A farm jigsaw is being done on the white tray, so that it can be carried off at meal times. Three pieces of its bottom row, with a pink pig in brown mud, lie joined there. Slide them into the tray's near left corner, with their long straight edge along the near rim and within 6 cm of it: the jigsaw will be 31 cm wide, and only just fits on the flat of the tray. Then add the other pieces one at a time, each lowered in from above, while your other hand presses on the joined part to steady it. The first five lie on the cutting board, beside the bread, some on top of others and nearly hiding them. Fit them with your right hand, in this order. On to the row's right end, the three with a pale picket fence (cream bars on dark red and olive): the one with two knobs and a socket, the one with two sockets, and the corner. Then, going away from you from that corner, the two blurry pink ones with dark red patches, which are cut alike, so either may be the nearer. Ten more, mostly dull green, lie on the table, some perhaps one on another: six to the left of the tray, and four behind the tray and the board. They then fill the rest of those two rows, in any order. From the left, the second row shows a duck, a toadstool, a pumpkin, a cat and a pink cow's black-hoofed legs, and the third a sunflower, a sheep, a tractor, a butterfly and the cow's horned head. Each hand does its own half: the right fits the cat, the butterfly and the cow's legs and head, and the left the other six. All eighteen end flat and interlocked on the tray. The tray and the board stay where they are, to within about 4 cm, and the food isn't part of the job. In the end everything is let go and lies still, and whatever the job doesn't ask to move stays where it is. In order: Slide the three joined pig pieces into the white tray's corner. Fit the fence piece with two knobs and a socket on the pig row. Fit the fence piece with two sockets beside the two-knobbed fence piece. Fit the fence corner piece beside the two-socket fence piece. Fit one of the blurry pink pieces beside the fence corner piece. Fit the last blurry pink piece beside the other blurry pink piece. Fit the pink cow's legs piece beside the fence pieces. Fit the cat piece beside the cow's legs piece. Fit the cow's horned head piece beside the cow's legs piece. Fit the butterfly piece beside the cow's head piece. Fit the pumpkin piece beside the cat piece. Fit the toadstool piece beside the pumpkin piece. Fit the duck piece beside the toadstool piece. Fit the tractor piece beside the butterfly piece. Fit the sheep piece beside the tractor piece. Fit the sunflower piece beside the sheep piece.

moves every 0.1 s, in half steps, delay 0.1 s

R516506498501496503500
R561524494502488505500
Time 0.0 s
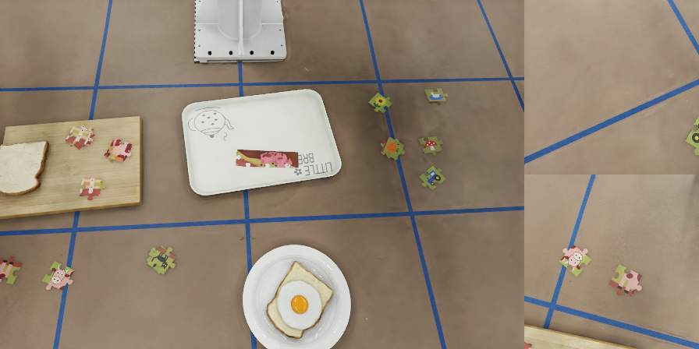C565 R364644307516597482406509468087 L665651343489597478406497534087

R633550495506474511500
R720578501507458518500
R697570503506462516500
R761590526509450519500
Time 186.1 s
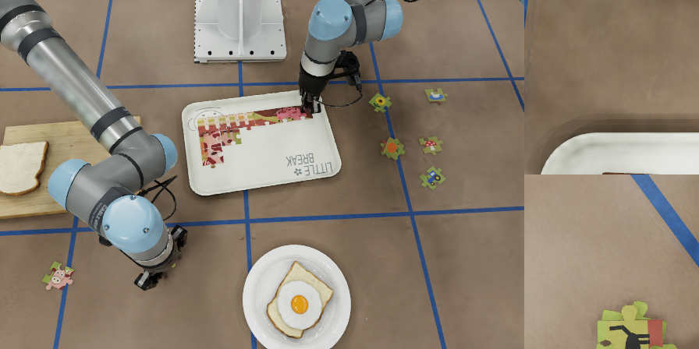C565 R462707288500600500552500586045 L542706392500600500520500402000

R498500499500500500495 L504502500
R496502498500500500495 L504502500
L504502500
R496502498500500500491 L504502500
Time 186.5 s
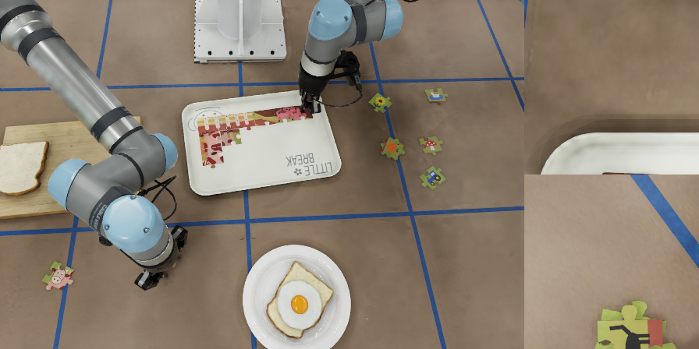C565 R463706288500600500552500586044 L542706392500600500520500402000

R496502498500500500491 L504502500
R498502499500500500491 L504502500
L504502500
L504502500
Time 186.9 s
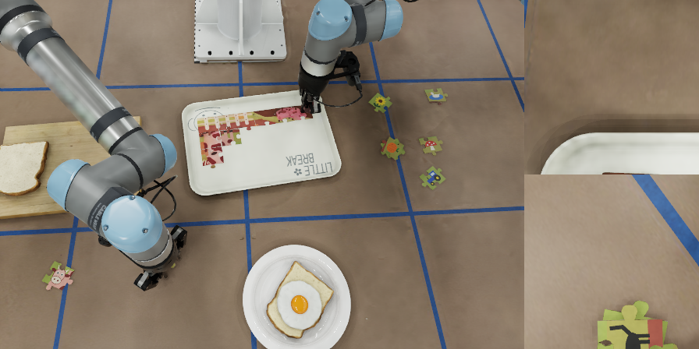C565 R462706288500600500552500586044 L542706392500600500520500402000

L504502500
L504502500
L504502500
L504502500
L504502500
R500490500 L504502500
R500480500 L504502500
R500456500 L504502500
R502432501 L504502500
R502414501 L504502500
R502404501 L504502500
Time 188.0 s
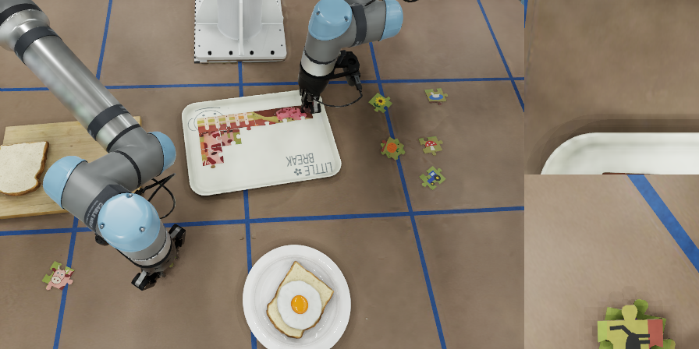C565 R462702288500600500552500586044 L542706392500600500520500402000

R502398501 L504502500
R504396502 L504502500
R504394502 L504502500
R504394502 L504502500
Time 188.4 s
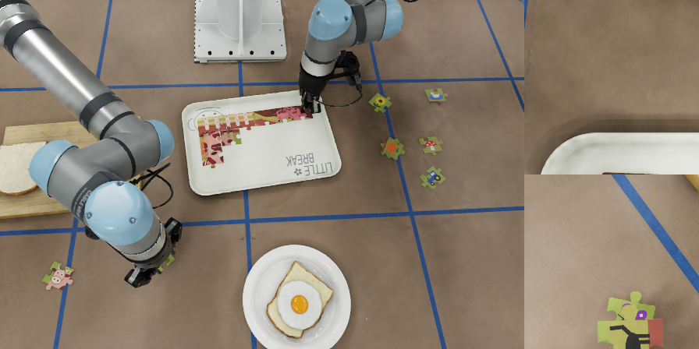C565 R462691288500600500552500586044 L542706392500600500520500402000

R501418503 L504502500
R501442503 L504502500
R501466503 L504502500
R502482501 L504502500
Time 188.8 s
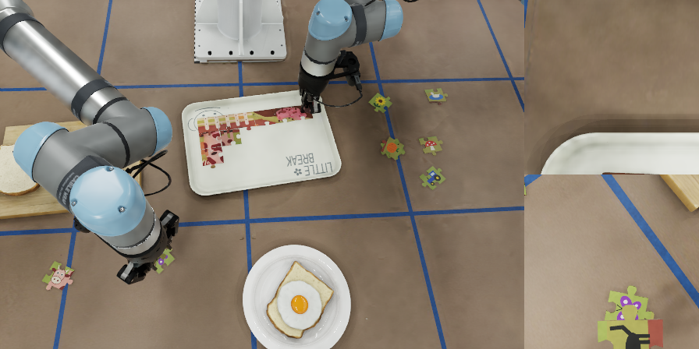C565 R462681288500600500552500586044 L542706392500600500520500402000

R504490502 L504502500
R502496501 L504502500
L504502500
L504502500
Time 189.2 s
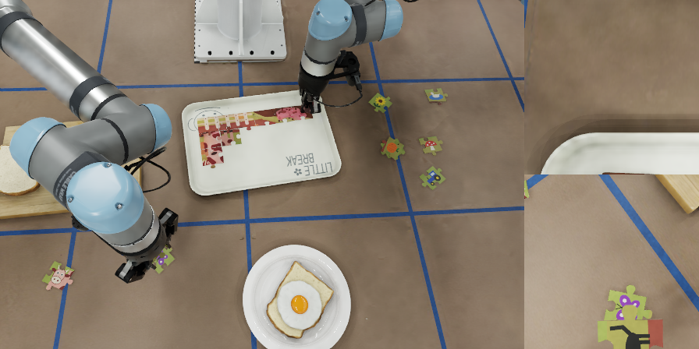C565 R462679288500600500552500586044 L542706392500600500520500402000

L504502500
L504502500
R520512520500494500490 L504502500
R570536576501478503490 L504502500
R638568660500456504490 L504502500
R630562652500458504490 L504502500
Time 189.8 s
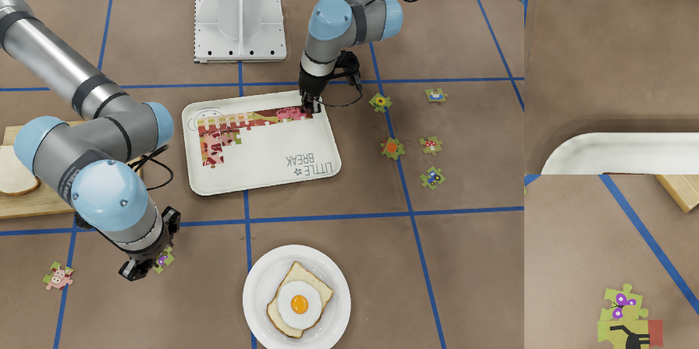C565 R465680290500600500549500587044 L542706392500600500520500402000

R679580730500440504490 L504502500
R640560685501454503490 L504502500
R677568760501438503490 L504502500
R635550707502452501490 L504502500
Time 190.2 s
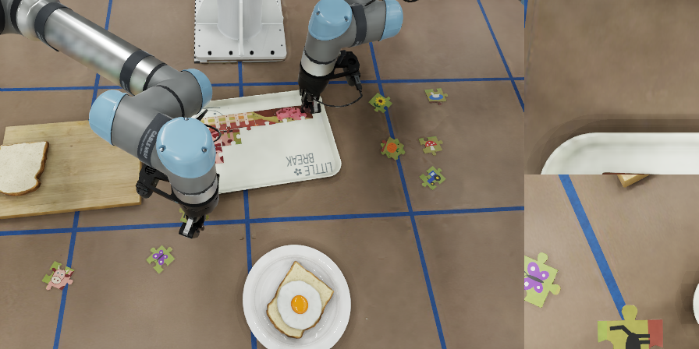C565 R483689313498600500530501595044 L542706392500600500520500402000

R663552773501438498490 L504502500
R623534715501452498490 L504502500
R636530760502442496490 L504502500
R599520698501456498490 L504502500
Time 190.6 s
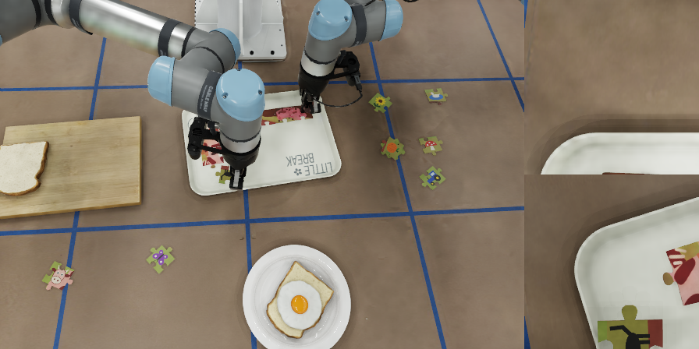C565 R501695341498600500508500600044 L542706392500600500520500402000

R599514715502454496490 L504502500
R581508685500462496490 L504502500
R561502640500472496490 L504502500
R541500592499482497490 L504502500
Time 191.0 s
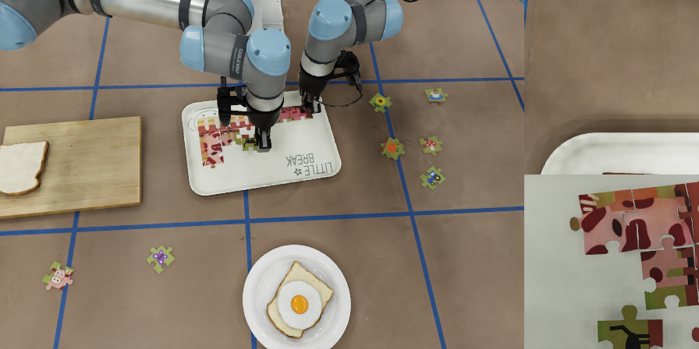C565 R512698365499600500489500599044 L542706392500600500520500402000

R523500553501490498490 L504502500
R512500527 L504502500
R507500514 L504502500
R505498509 L504502500
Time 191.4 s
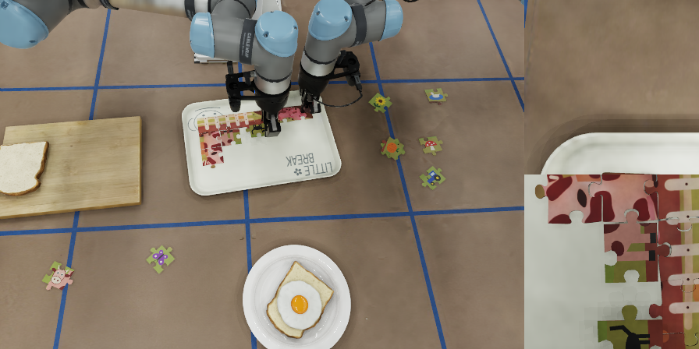C565 R516698374500600500483500599044 L542706392500600500520500402000

R504498506 L504502500
R503498503 L504502500
L504502500
L504502500
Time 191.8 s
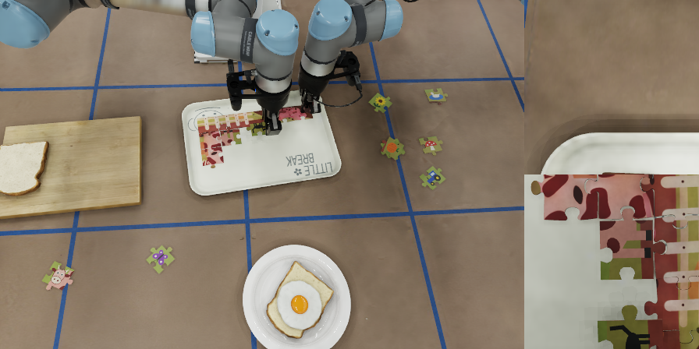C565 R516698375500600500483500599044 L542706392500600500520500402000

L504502500
L504502500
R486514496 L504502500
R464540493500498500490 L504502500
R451554492 L504502500
R453550493 L504502500
R464538493 L504502500
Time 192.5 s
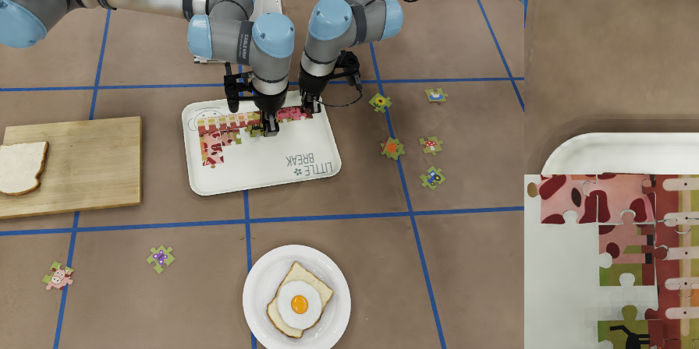C565 R514700375500600501482500598044 L542706392500600500520500402000

R475524493 L504502500
R483514495 L504502500
R489510495 L504502500
R491506496 L504502500
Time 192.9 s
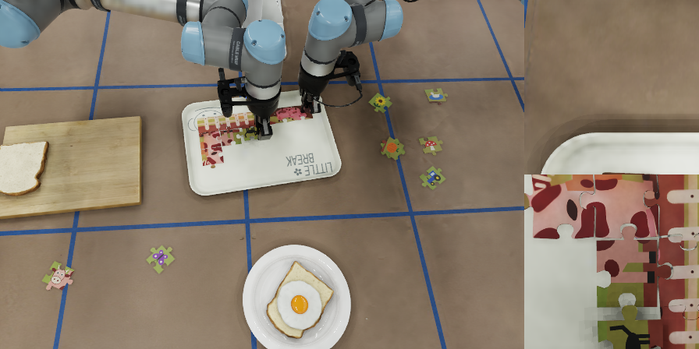C565 R511703374500600501482500598044 L542706392500600500520500402000

R495504496 L504502500
L504502500
L504502500
L504502500
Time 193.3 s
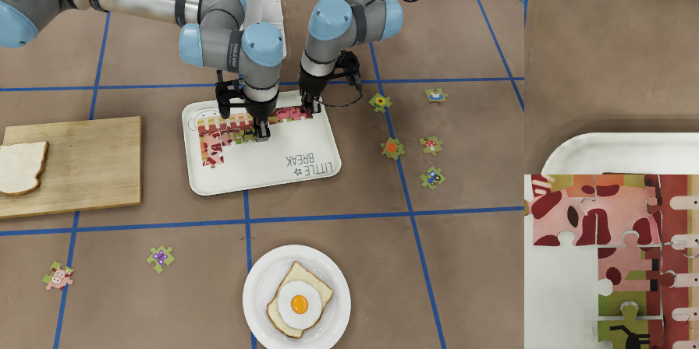C565 R510704374500600500482500598044 L542706392500600500520500402000

L504502500
R504498502 L504502500
R504498502 L504502500
R504498502 L504502500
R504498502 L504502500
L504502500
L504502500
L504502500
L504502500
L504502500
R499502502 L504502500
R499504502 L504502500
R497506501 L504502500
R497508501 L504502500
R498508499 L504502500
R498506499 L504502500
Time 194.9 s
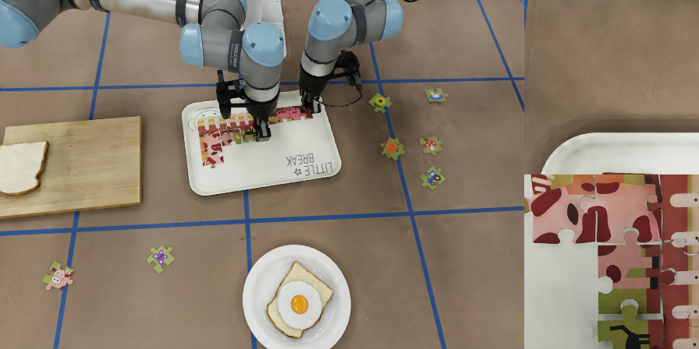C565 R511704374500600501482499598044 L542706392500600500520500402000

R496506498 L504502500
R496504498 L504502500
R496502498 L504502500
L504502500
L504502500
L504502500
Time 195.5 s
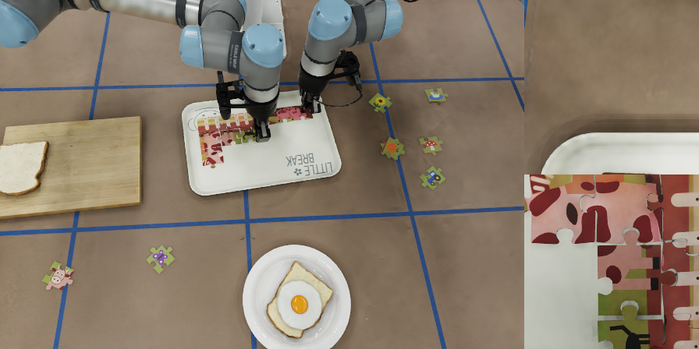C565 R510705374500600501482499598044 L542706392500600500520500402000

L504502500
L504502500
L504502500
L504502500
L504502500
L504502500
L504502500
R502500501500500500514 L504502500
R502500501500500500511 L504502500
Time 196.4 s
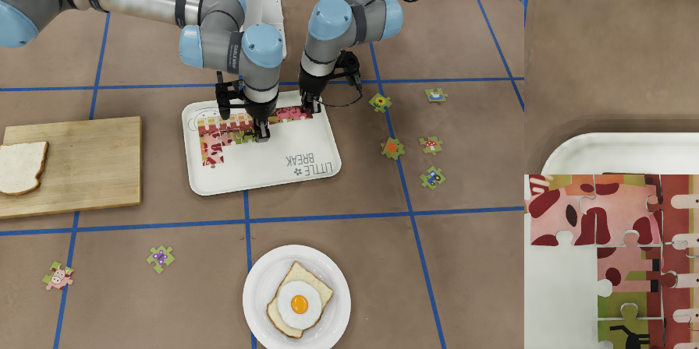C565 R510705374500600501482499598044 L542706392500600500520500402000

R500500500500500500511 L504502500
R500500500500500500511 L504502500
R500490500 L504502500
R500480500 L504502500
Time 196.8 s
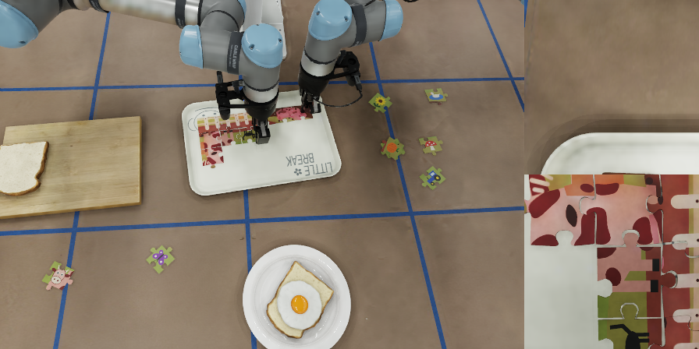C565 R510705374500600501482499598054 L542706392500600500520500402000

R503458499 L504502500
R503438499 L504502500
R503422499 L504502500
R502412501 L504502500
